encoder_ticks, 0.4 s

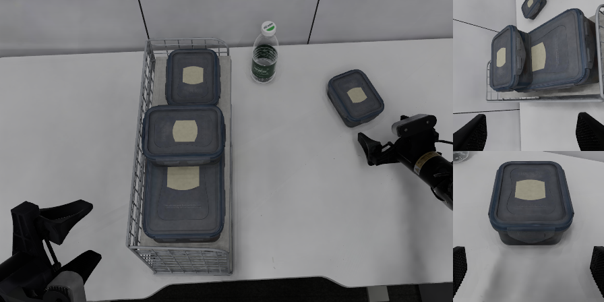R joints -16 116 -45 -52 -40 21, 446 -322 70, 80 31 -52, 36 -93 1, 99. L joints -24 35 -62 -12 65 83, 155 203 389, 67 -49 -55, -63 2 -78, 71. Camera 20 30 937, 41 -1 -91, -3 -100 0
1865,3363,1531,1454,1589,2291,99,1772,2442,1339,1912,2786,2998,71

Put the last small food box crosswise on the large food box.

1866,3363,1526,1456,1578,2292,99,1772,2442,1339,1912,2786,2998,70
